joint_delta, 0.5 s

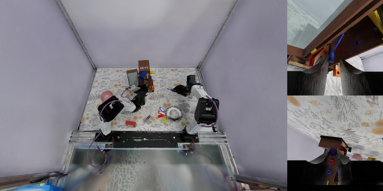R joints -5 96 65 -37 -20 106, 385 -251 105, 39 31 -87, -90 33 -28, 18. L joints -49 111 51 58 -52 -47, 409 22 153, 100 6 0, 5 -71 71, 24. Camera -173 -1 957, 51 2 -86, 1 -100 -2

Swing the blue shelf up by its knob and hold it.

R576495509714469437482 L469493579408467493501
